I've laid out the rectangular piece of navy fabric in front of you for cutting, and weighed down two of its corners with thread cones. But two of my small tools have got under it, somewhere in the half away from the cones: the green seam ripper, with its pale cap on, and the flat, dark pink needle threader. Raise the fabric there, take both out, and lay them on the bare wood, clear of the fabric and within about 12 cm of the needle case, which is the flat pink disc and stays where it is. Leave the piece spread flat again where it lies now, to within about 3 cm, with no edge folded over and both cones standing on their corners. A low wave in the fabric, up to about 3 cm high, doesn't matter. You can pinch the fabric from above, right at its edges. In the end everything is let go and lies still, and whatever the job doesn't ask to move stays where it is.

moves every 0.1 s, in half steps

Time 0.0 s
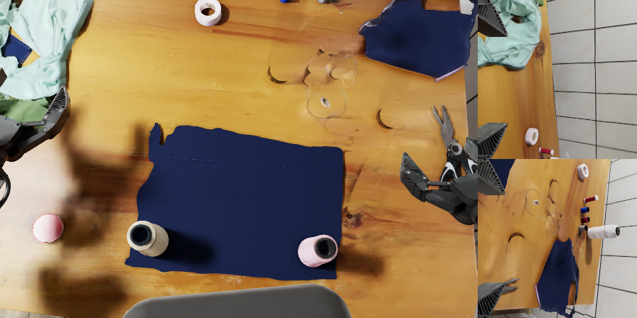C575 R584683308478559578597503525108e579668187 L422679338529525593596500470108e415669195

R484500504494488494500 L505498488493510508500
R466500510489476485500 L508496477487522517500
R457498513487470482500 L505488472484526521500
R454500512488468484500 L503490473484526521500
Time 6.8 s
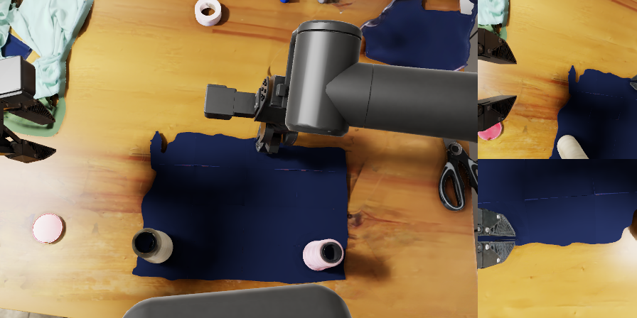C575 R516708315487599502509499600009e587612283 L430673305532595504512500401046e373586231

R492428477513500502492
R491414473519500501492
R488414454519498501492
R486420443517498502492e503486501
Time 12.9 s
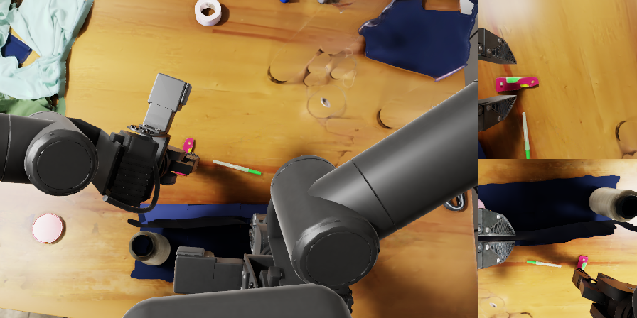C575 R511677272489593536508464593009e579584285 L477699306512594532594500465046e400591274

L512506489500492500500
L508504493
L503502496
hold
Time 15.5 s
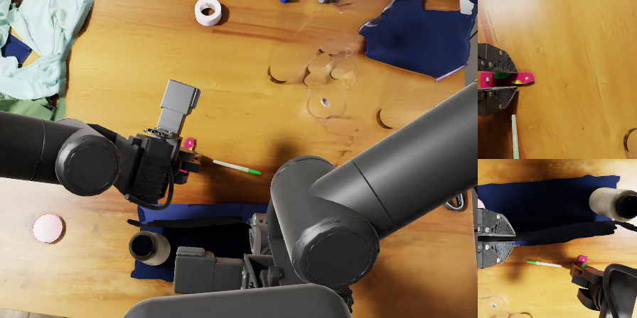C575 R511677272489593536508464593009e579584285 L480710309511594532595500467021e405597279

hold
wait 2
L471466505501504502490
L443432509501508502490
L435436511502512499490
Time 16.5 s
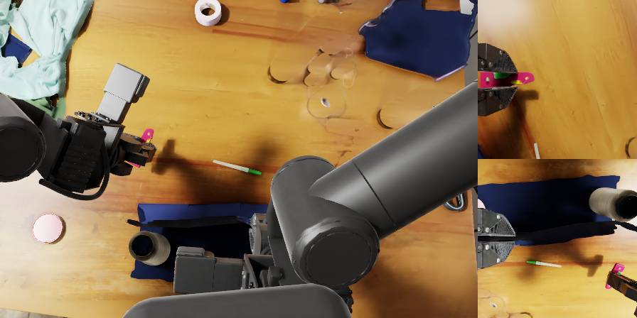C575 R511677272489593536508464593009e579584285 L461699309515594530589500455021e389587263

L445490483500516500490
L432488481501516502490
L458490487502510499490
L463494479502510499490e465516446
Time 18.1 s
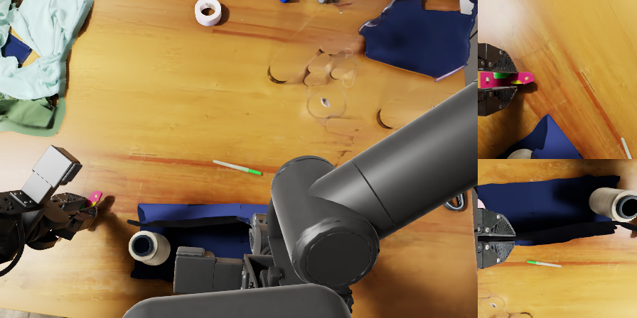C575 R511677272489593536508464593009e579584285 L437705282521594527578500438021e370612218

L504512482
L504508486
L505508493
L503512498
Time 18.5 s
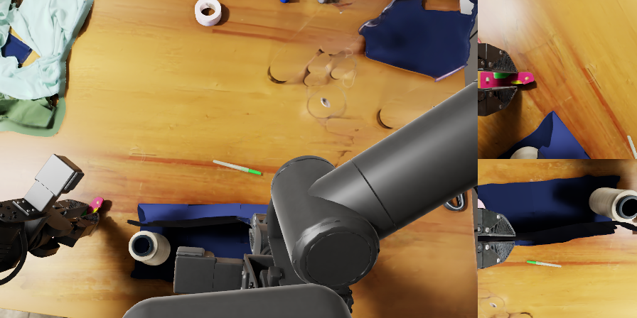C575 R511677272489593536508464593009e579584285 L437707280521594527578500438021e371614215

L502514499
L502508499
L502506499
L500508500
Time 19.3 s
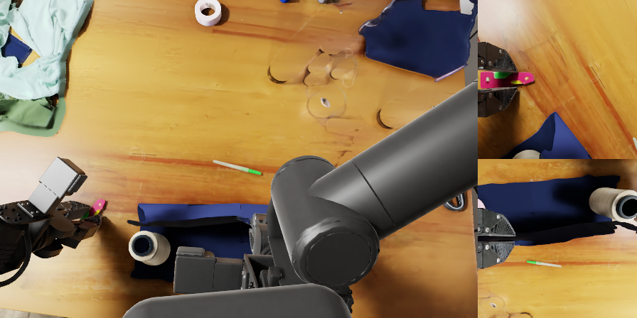C575 R511677272489593536508464593009e579584285 L437710279521594526578500438028e370613217

L501500502500500500514
L501498502502500499505
hold
hold
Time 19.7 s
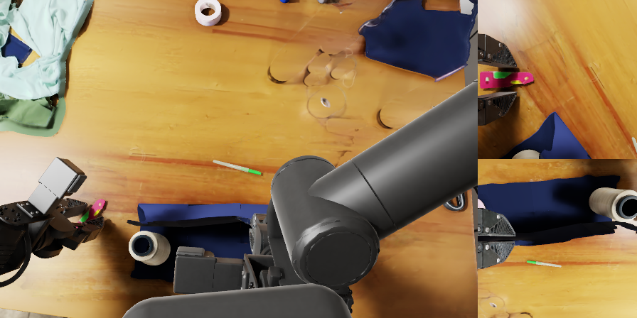C575 R511677272489593536508464593009e579584285 L438710280521594527578500438037e370614216

hold
hold
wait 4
L500472516e499482519
L503442533e497468531
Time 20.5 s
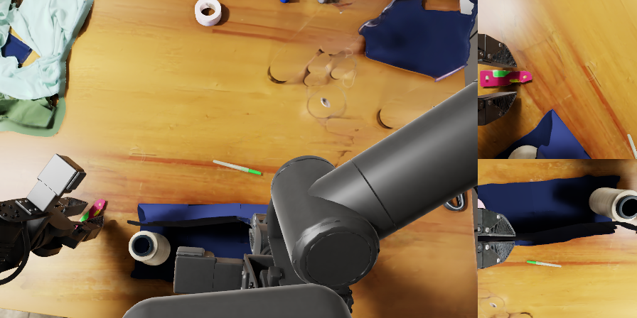C575 R511677272489593536508464593009e579584285 L438706281522594526578499438037e371610219

L506444556502512503500
L515458567501522506500
L510474550501516506500e519410586
L522484543500520504500
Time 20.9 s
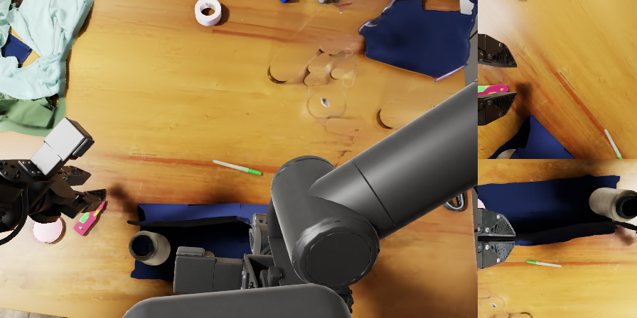C575 R511677272489593536508464593009e579584285 L441698291523594524571501430037e372596234

L538490543497526504500
L530490541500522504500
L538496534500522504500
L552496535498526505500
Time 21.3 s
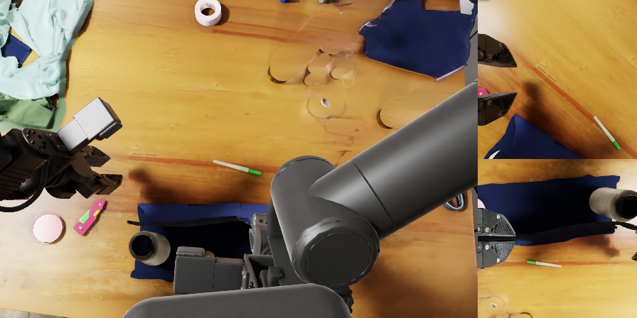C575 R511677272489593536508464593009e579584285 L450696298524595518556501417037e382583252

L544496530500522504500
L548498524500522504500
L560500521498528505500
L553498521499522503500
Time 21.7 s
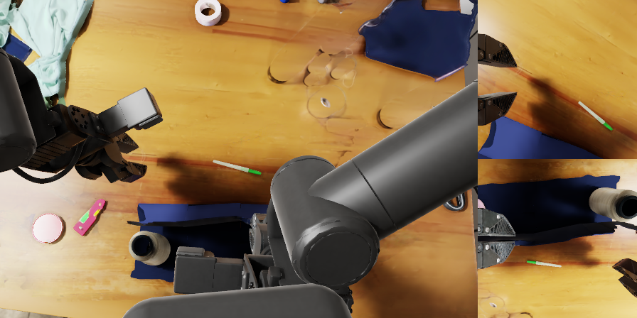C575 R511677272489593536508464593009e579584285 L460696302524596513542502409037e393578264

L551500517499522503495
L562502516500526504500
L555500512502522503500
L555502508499522503500
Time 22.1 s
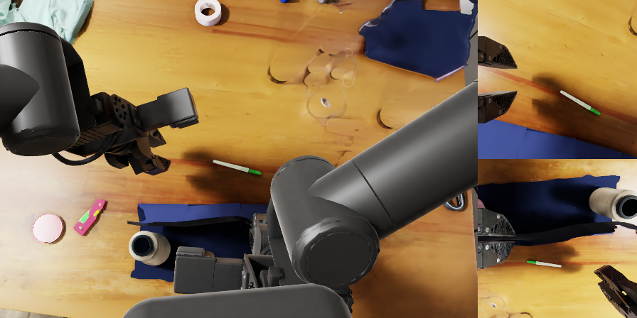C575 R511677272489593536508464593009e579584285 L472696305523597508524502403033e405576273

L564504508497528504500
L555502508501522502500
L555504504501522502500
L564506499498528505500
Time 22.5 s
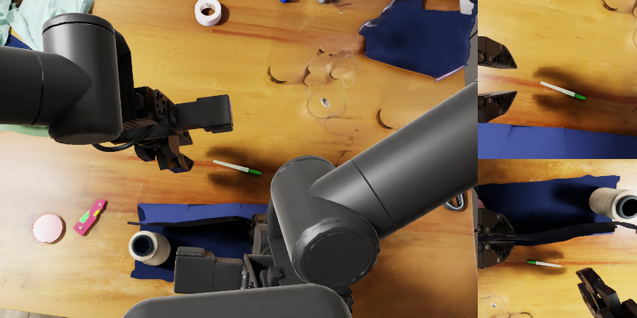C575 R511677272489593536508464593009e579584285 L484697305522598503506502400033e416576280

L556502501499522503500
L553504500499520503500
L555506496499522503500
L556506494501522502500
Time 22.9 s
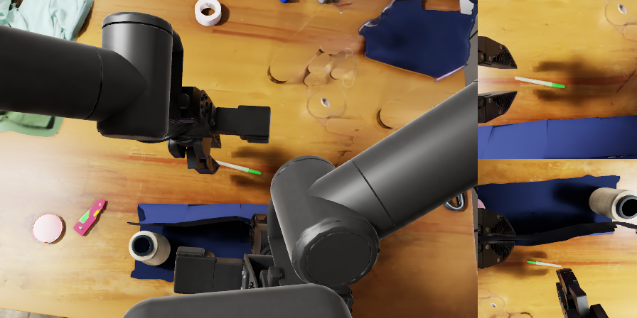C575 R511677272489593536508464593009e579584285 L494698304520598499491501400033e427576284

L530504499501512502500e518518511
L524504498499510503500e510522510
L527504494498510501500
L528504493500510500500
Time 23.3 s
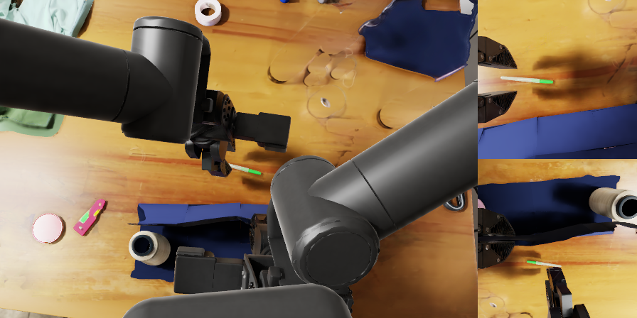C575 R511677272489593536508464593009e579584285 L500699303518598497481500402033e432579286

L521504497500508500500
L519502496500508500500
L517502497500506500500e501520506
L517502497500506500500e499526507
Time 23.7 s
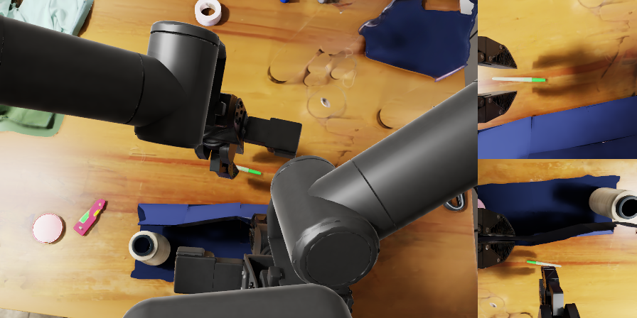C575 R511677272489593536508464593009e579584285 L503700302517598496476500403033e434581287

L518504495500506500500
L515502498
L507502501
Le497510502
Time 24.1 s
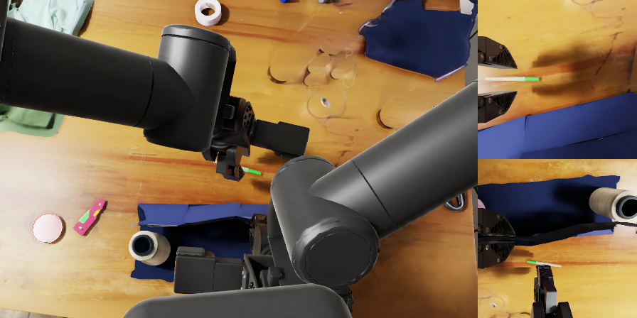C575 R511677272489593536508464593009e579584285 L506700302517599496474501404033e435583287

hold
hold
hold
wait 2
L503516501
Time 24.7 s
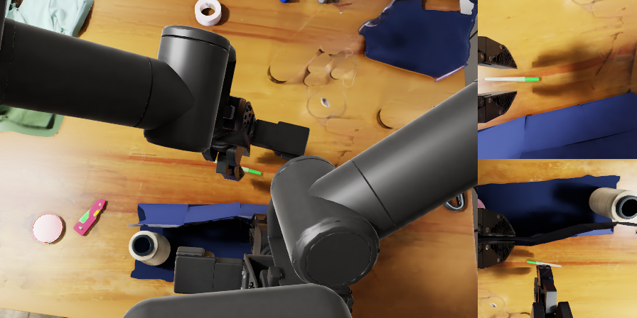C575 R511677272489593536508464593009e579584285 L506700302517598496474501403033e435585288

L503530501498502501500
L503534498
L502528499e495538507
L502524499e490538506
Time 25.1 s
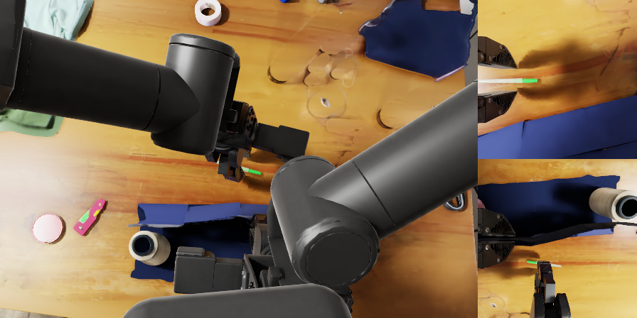C575 R511677272489593536508464593009e579584285 L506706302516599495473500404033e436590289

L506518494
L505516497
L504512503
L503512501
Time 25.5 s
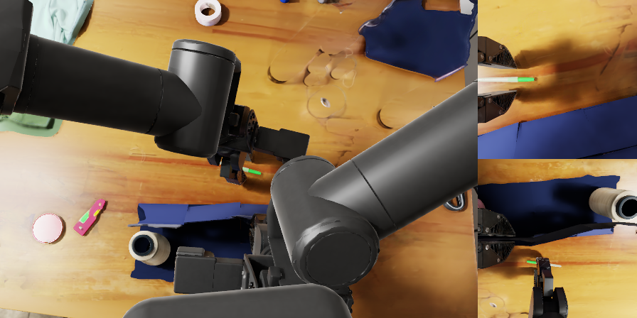C575 R511677272489593536508464593009e579584285 L507709301516599495473499404033e436593289

L502512499e492528502
L502512499e488530502
L504508495
L503502498499500498467
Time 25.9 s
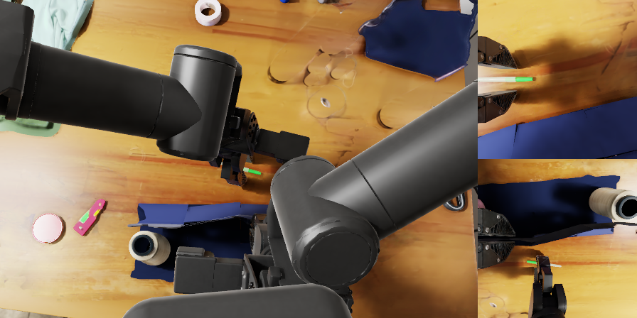C575 R511677272489593536508464593009e579584285 L507711301516599495473500404033e435597290

L500500500500500500467
L499500498500500500478
L499502498500500500495
L499502498500500500495
L499502498500500500495
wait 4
L481478504
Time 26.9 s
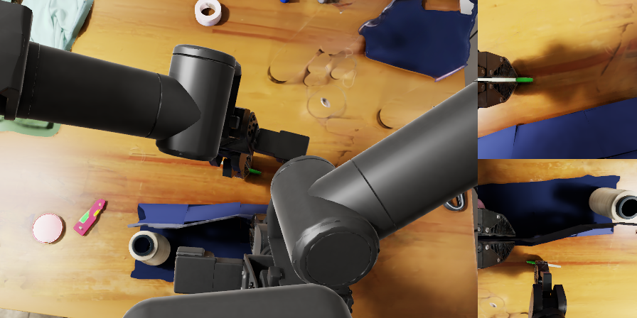C575 R511677272489593536508464593009e579584285 L507710302517598495473500404006e434597290

L463454512
L458440524
L448454522503496498495
Re496484497 L437472515502494499495
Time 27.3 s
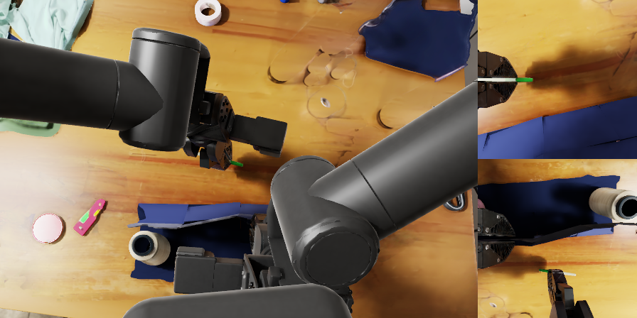C575 R511677272489593536508464593009e579584285 L497702304517598495475499403006e424590286

Re494482497 L431478512501494502495
L458484510
L456488507502496499495e457494481
L440488504502494499495e440494472
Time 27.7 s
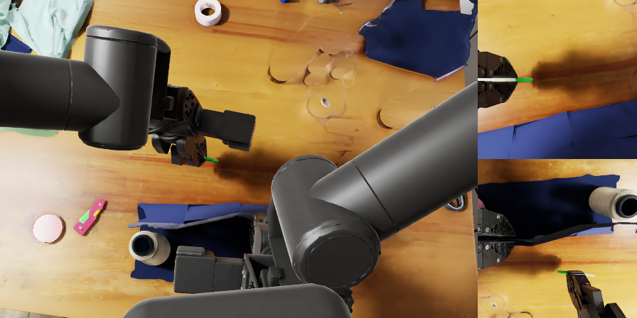C575 R511677272489592537508464593009e579582284 L485700304517598496478499402006e414588282

L427488505502494499495
L454490503
L454492500500496500495
L442490498500494500495
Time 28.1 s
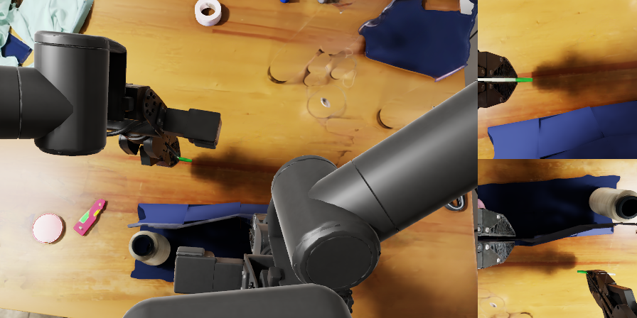C575 R512677272489593536508464593009e578582284 L473698304517598496482499402006e404586276

L427492500503492501495
L454492500
L457494497500496500495
Re496488497 L442494496502496499495
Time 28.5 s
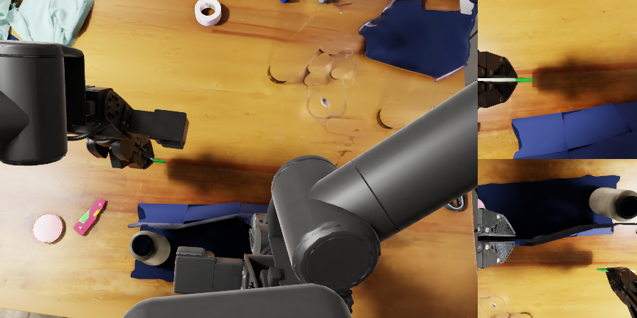C575 R511677272489593536508464593009e578582284 L462698303517598497485499401006e395586269

Re496488497 L427496493502494499495
L454496496
R501498518 L456496495500496500495
R504496535497500499492 L441496490501494502495
